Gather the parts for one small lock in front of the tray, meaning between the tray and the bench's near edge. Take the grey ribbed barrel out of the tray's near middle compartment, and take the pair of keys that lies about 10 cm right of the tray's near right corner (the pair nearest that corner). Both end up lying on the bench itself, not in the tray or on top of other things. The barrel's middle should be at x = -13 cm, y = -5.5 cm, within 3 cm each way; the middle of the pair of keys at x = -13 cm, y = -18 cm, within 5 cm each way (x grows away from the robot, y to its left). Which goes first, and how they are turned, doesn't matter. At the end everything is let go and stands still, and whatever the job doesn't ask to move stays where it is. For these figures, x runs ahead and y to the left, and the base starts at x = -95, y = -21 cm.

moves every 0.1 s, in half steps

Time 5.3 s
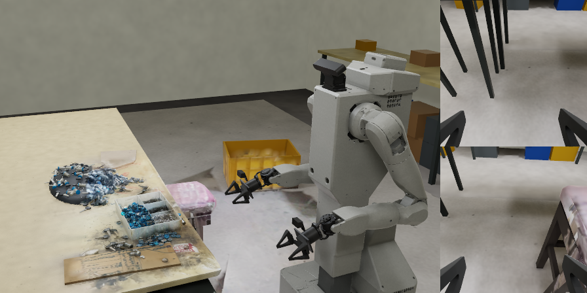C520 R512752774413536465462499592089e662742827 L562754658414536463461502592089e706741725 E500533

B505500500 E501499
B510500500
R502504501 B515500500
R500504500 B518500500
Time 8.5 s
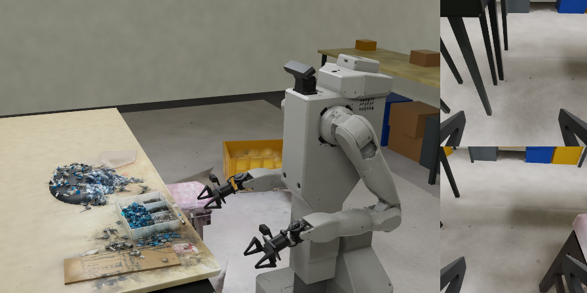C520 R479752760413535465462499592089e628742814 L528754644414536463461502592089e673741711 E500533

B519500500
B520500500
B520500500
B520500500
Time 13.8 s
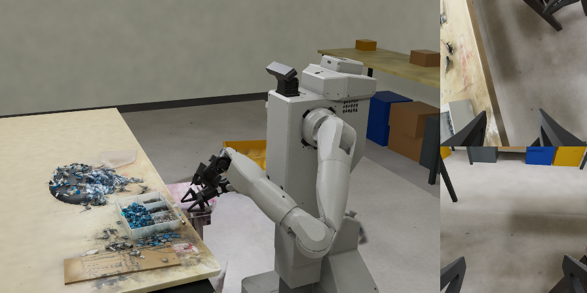C520 R460752753413535465462499592089e610742806 L477702697447575541581559498047e578713614 E500533

L392432579429548467493e228314536
L379438580425548463500e222292551
L392442568431542468500e257296539
L379446567427542466500e255278555
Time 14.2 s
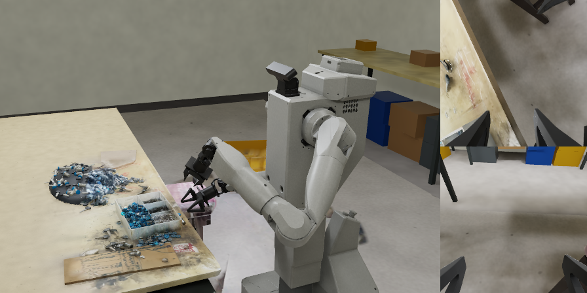C520 R460752753413535465462499592089e610742806 L469700702458583536584551481042e561703616 E500533

L393448556432536470500e286284547
L378458550430536469500e292278560
L366466542429536469500e298274575
L363470535432534472500e313278581
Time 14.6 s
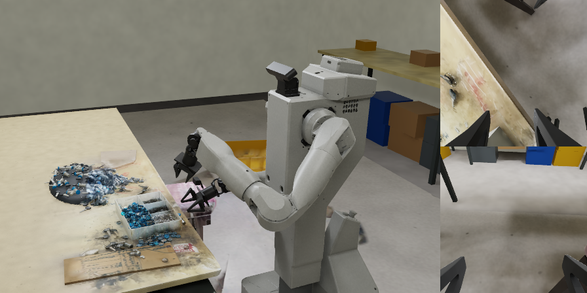C520 R460752753413535465462499592089e610742806 L461699707469591527585540465042e546690619 E500533

L353480526431532474500e325282595
L343488518431532474500e335290607
L341494513434530477500e349300615
L363490507443524481500e377318601
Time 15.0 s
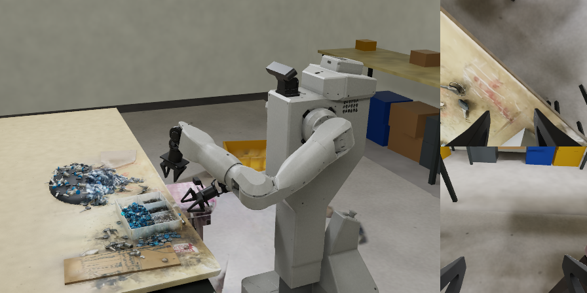C520 R460752753413535465462499592089e610742806 L449700710479597513583524450042e531675626 E500533

L374492500450522486500e395336598
L389494498455518488500e413358592
L403494495464514492500e432382582
L424494497474510494500e450408568
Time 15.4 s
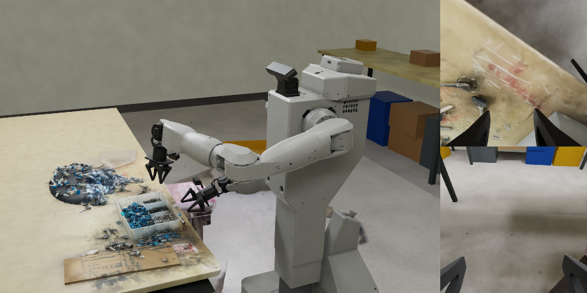C520 R460752753413535465462499592089e610742806 L437702710487599497580509440042e520659636 E500533

L447492502484506498500e467436549
L472490506491504501500
L486500507496504500500
L488506504496504498500
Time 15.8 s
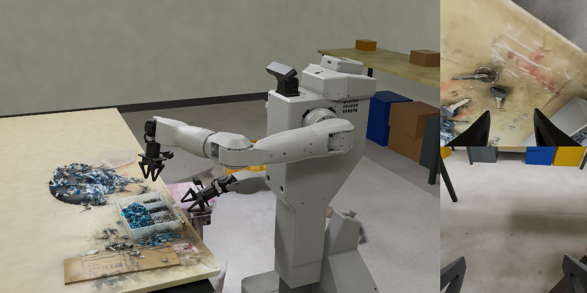C520 R460752753413535465462499592089e610742806 L429701712487599489577503436042e515650644 E500533

L486510498494502498500e491484518
L485508500494502498500e490482520
L490500504
L495494511
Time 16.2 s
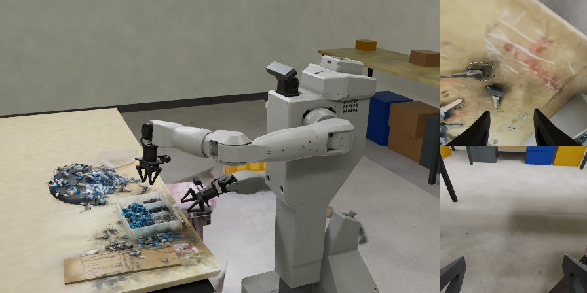C520 R460752753413535465462499592089e610742806 L427704709489598486577499436042e514649646 E500533

L498496506
hold
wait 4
L488516504500502500500
L480530507500504500500
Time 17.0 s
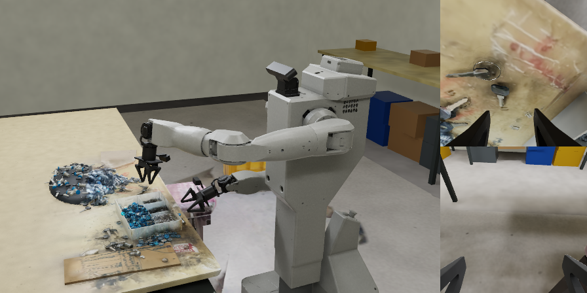C520 R460752753413535465462499592089e610742806 L425704710488598486576500435042e514649648 E500533

L479536509501504498500
L486538507
L493526501
L498520499
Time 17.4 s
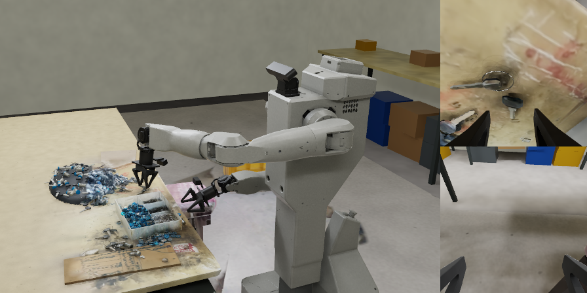C520 R460752753413535465462499592089e610742806 L422709712489599487575500433042e512652651 E500533

L499520497
L499522497
L501522498
L502524501
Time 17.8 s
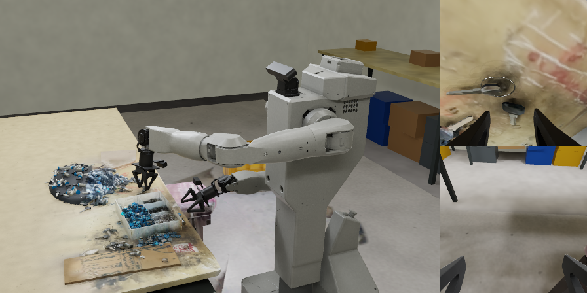C520 R460752753413535465462499592089e610742806 L422711712489599487575500433042e512653651 E500533

L501522498e502526501
L499518497e502526501
L503518499
L503510497
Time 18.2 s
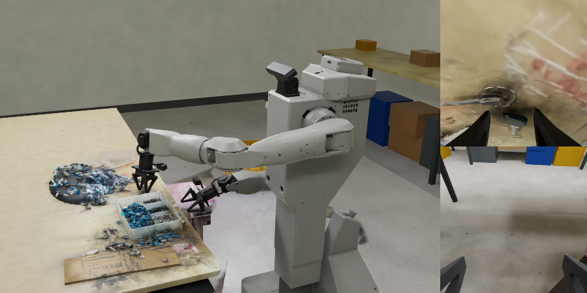C520 R460752753413535465462499592089e610742806 L422714712488599487575500433042e512656652 E500533

L503504499
L503504499
L501502498
L501502498
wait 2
L500502500
L500504500
L500504500500500500460
L500502500500500500460
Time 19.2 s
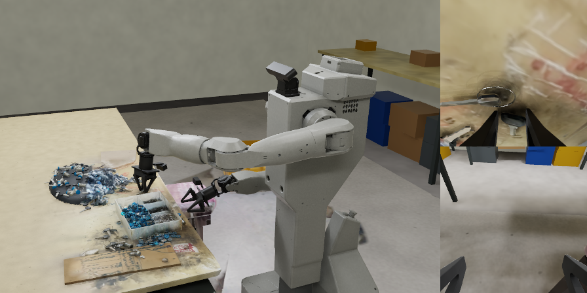C520 R460752753413535465462499592089e610742806 L422714712489599487575500433024e512656652 E500533

L500502500500500500474
L500502500500500500479
L500502500500500500479
L500502500500500500479
L503470499
L503438497
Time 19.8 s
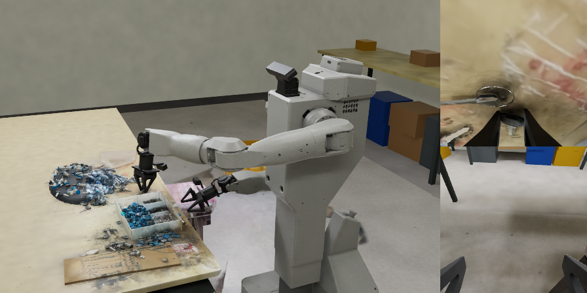C520 R460752753413535465462499592089e610742806 L422714712489599486575499434022e512656652 E500533

L512420486
L517410479
L514446477
L502482479
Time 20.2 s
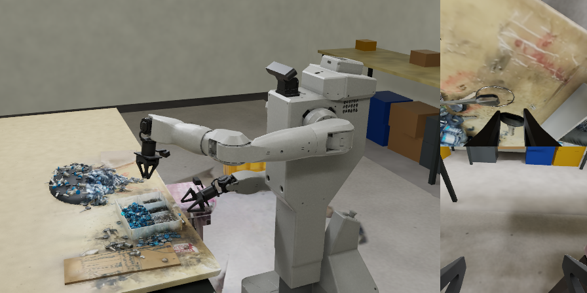C520 R460752753413535465462499593089e610742806 L425699711488598487574500432022e513649648 E500533

L501504492
L502506496
hold
hold
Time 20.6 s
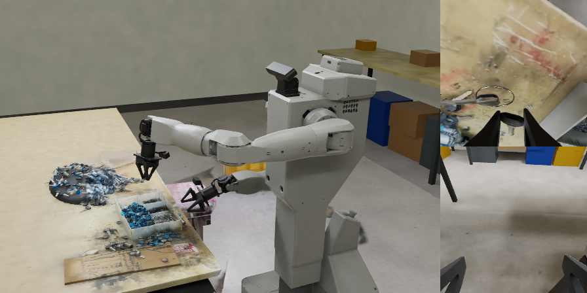C520 R460752753413535465462499593089e610742806 L425700710489599487574499433022e514649646 E500533

hold
L525498482500492500490
L549498466500484500490
L563498450500480500490
L536500459500486500490e525478450
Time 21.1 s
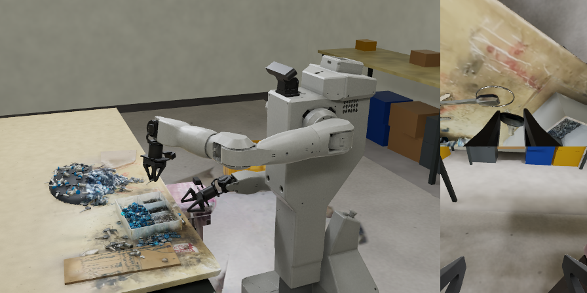C520 R460752753413535465462499593089e610742806 L433700707490599486579500439022e517649640 E500533

L536498459500486500490e526472452
L546492456499482502490
L560488460501482503490
L538494470500490500490
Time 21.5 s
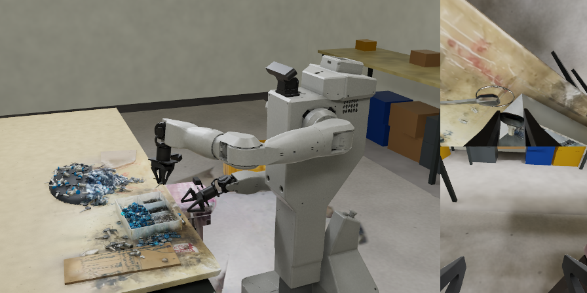C520 R460752753413535465462499593089e610742806 L444700699492599485586499450022e523645630 E500533

L536500459500486500490
L546502456500480500490e535482452
L561502456500480500490e542480446
L535498462499488502490
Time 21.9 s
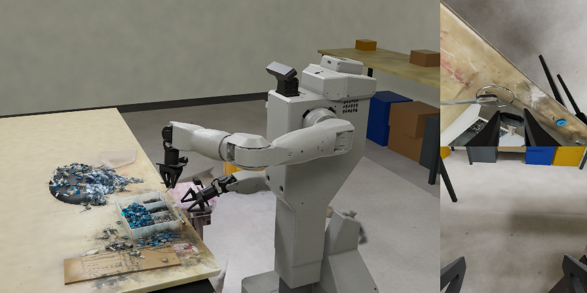C520 R460752753413535465462499593089e610742806 L453701692495599484592499460022e529643622 E500533

L519514458
L515530457
L518536460
L517536468499498497490
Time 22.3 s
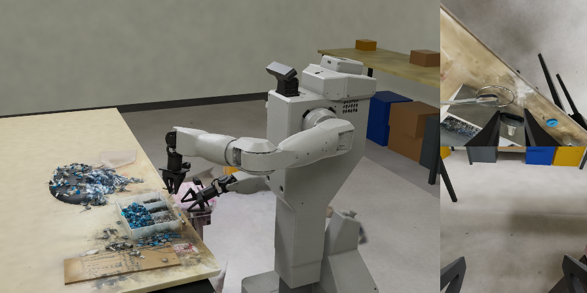C520 R460752753413535465462499593089e610742806 L456705685493598484592500462022e534645616 E500533

L508530475
L503524488
L502524494
L502520494
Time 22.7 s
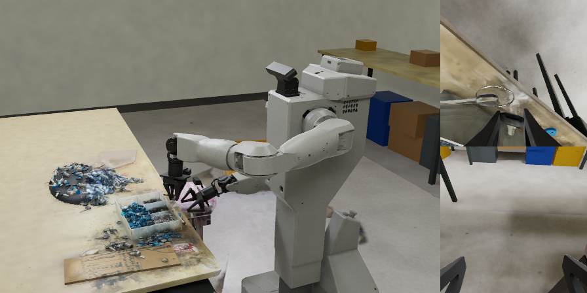C520 R460752753413535465462499593089e610742806 L456710682494598484593500462022e535648615 E500533

L501518492
L501516492e507524494
L500512494e506522496
L503516499
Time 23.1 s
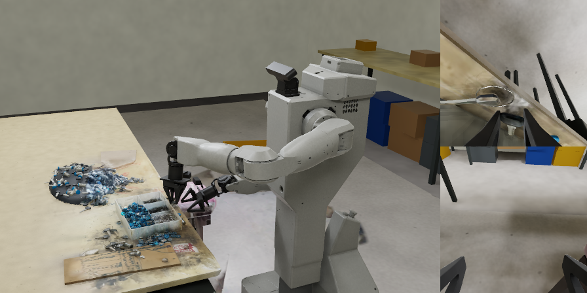C520 R460752753413535465462499593089e610742806 L456713681493598483593500462022e536651614 E500533

L503514499
L500510500
L500506500502500501515
L500504500502500501515
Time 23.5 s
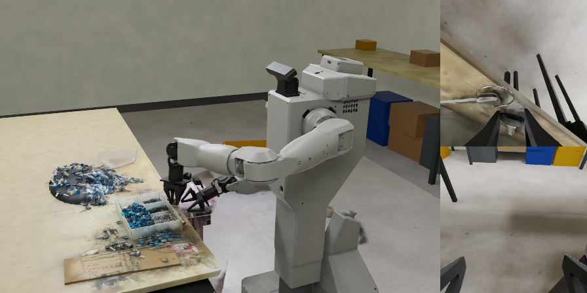C520 R460752753413535465462499593089e610742806 L457714682493598484593500462028e536652614 E500533

L501502498500500500513
hold
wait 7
L500490500
L500480500
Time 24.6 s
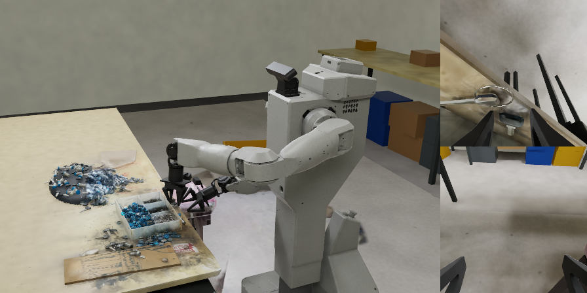C520 R460752753413535465462499593089e610742806 L457714681494598484593500462035e536651614 E500533

L500452500503504499500
L498424499505510498500
L485422479507516499500
L474434457508522497500
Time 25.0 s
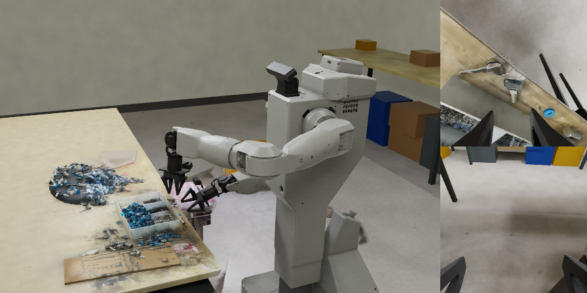C520 R460752753413535465462499593089e610742806 L455701680494599489588500452035e537647612 E500533

L471472439509522493500
L469500433509518493500
L474510442509514495500
L485508468505508498500e507494494
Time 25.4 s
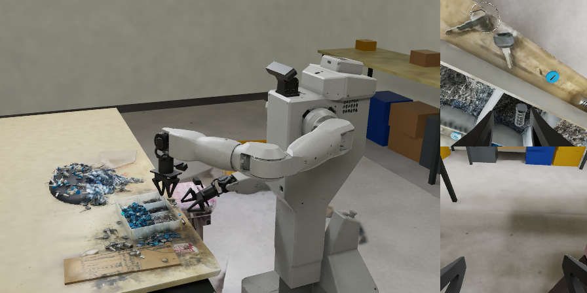C520 R460752753413535465462499593089e610742806 L450699668497600495581499442035e540647610 E500533

L488506476503506497500e503490497
L486498475503508497500
L483496474504508500500
L487500479503506499500
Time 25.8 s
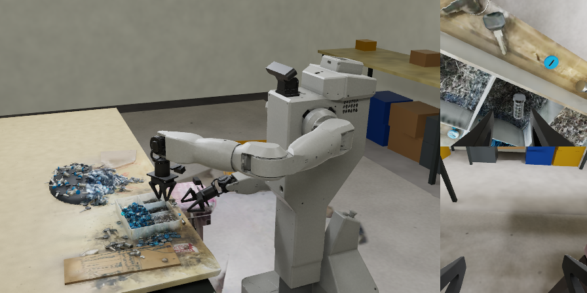C520 R460752753413535465462499593089e610742806 L448700663499600497578499437035e541646609 E500533

L491500485503504497500
L493502486503504497500
L492502488503504499500
L494502489503504499500
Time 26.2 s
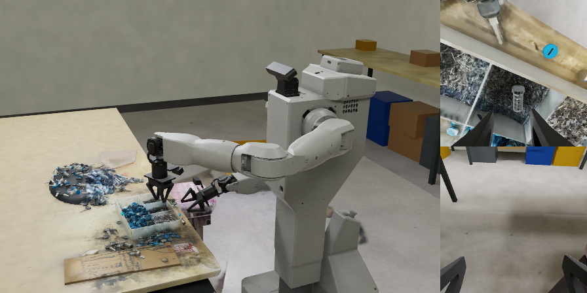C520 R460752753413535465462499593089e610742806 L446700661500600498576499435035e541646609 E500533

L494502489503504499500
L495502491
L498502495
hold
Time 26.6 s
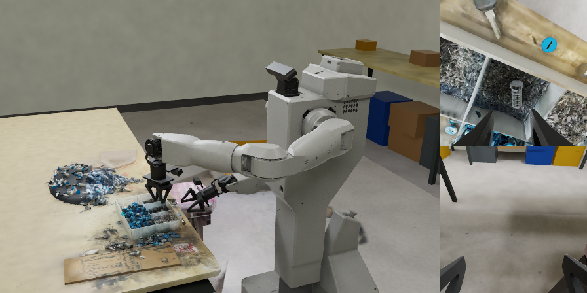C520 R460752753413535465462499593089e610742806 L445700659500600499575500433035e541647609 E500533

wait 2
L500528496500508500500
L503554488501514498500
L504558491501508498500
L505552493
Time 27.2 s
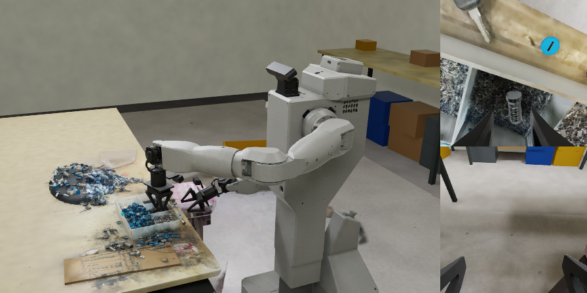C520 R460752753413535465462499593089e610742806 L446708658501600500570500429035e541650609 E500533

L501530498
L500516500
L497504501499500502465
L497502501499500502465
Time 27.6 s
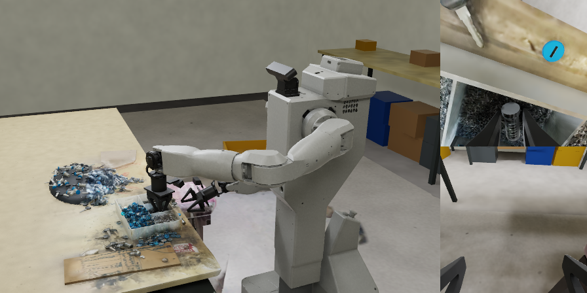C520 R460752753413535465462499593089e610742806 L446711658501600500570500429018e542652608 E500533

L500500500500500500479e500510500
L500500500500500500486
L500504500500498500486
L500502500498500499486
